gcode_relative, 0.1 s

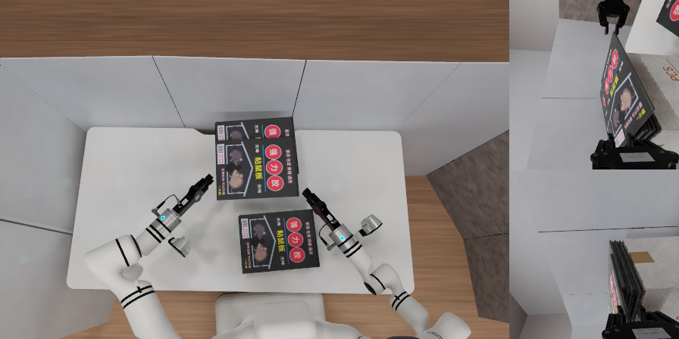R 405 -99 245, 79 61 0, 0 0 -100, 26. L 444 195 281, 74 -66 -13, -11 7 -99, 25. Camera 184 62 1372, 26 0 -97, -2 -100 0

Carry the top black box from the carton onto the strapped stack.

T1 G91 G1 X-0.1 Y0.7 Z0.2 A0.0 B0.0 C0.0 S26.1
T2 G91 G1 X-13.1 Y1.0 Z-9.0 A-1.1 B-2.0 C-1.9 S25.6
